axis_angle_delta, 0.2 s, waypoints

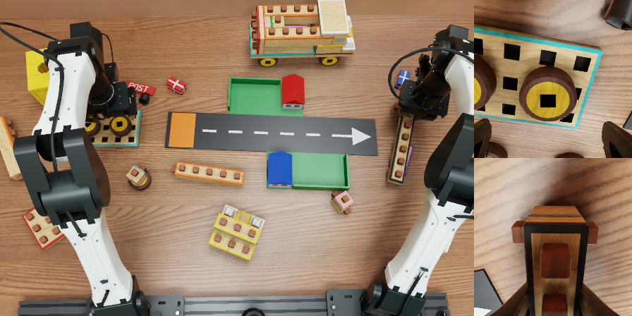R 428 -385 49, 0 0 -100, -33 -94 0, 31. L 426 308 78, 0 0 -100, 14 -99 0, 80. Camera 18 44 908, 34 -2 -94, -3 -100 1

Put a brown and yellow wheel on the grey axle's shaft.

right position: 0.2 0.0 1.3; rotation: -0.07 -0.96 0.25 0.6; gripper: 1.8
left position: 0.1 0.0 -1.0; rotation: 0.03 -0.19 0.98 0.5; gripper: 7.4
